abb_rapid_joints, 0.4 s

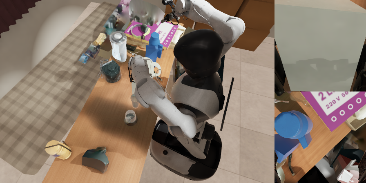R joints -72 91 64 -103 87 11 49, 370 -474 388, 48 -35 -80, -59 -81 1, 119. L joints 124 85 -138 -92 -41 -23 -51, 387 -16 158, 3 -17 -99, -98 -18 0, 98. Camera 89 596 1165, 23 -45 -86, -89 -45 0
T_ROB_R: MoveAbsJ [-72.0,91.4,64.3,-102.7,87.2,11.4,49.0], vmax, fine, tool0;
T_ROB_R: g_MoveTo 118.6;
T_ROB_L: MoveAbsJ [123.6,84.6,-137.6,-91.8,-41.1,-23.3,-50.9], vmax, fine, tool0;
T_ROB_L: g_MoveTo 98.0;

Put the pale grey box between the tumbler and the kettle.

T_ROB_R: g_MoveTo 119.0;
T_ROB_L: MoveAbsJ [123.2,84.4,-137.7,-94.5,-40.1,-23.1,-49.0], vmax, fine, tool0;
T_ROB_L: g_MoveTo 70.3;
